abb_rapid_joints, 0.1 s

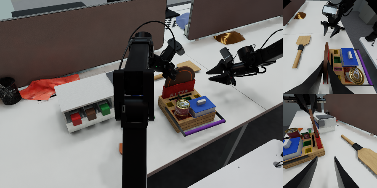R joints -19 109 60 -9 -71 -58, 407 -260 105, 44 86 -28, 89 -45 0, 43. L joints -29 131 126 -50 46 52, 420 -76 175, -7 -83 -55, -100 8 -1, 8. Camera -113 349 631, 68 -35 -65, -45 -89 0
T_ROB_R: MoveAbsJ [-19.1,108.5,59.6,-8.9,-71.0,-58.0], vmax, fine, tool0;
T_ROB_R: g_MoveTo 42.6;
T_ROB_L: MoveAbsJ [-29.2,131.1,126.1,-50.2,46.5,51.8], vmax, fine, tool0;
T_ROB_L: g_MoveTo 7.8;

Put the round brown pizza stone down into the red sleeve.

T_ROB_R: g_MoveTo 43.7;
T_ROB_L: MoveAbsJ [-29.7,131.9,125.5,-50.0,44.3,52.0], vmax, fine, tool0;
T_ROB_L: g_MoveTo 0.0;
